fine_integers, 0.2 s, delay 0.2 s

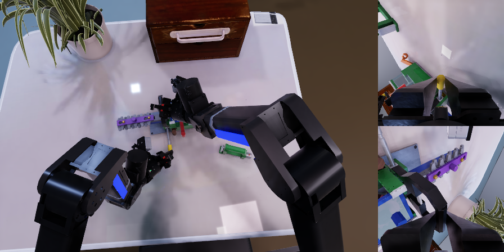R 478 22 140, 50 62 -61, 0 70 71, 14. L 348 24 26, 51 -60 -61, -1 71 -71, 14. Camera 206 -40 759, 30 -3 -95, -16 -99 -2
47842,2238,14032,2664,24427,10206,1406,34761,2381,2628,-2959,24352,-10013,1375

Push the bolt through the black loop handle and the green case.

47830,2258,14044,2651,24430,10202,0,35575,2411,2728,-2807,24322,-10062,0
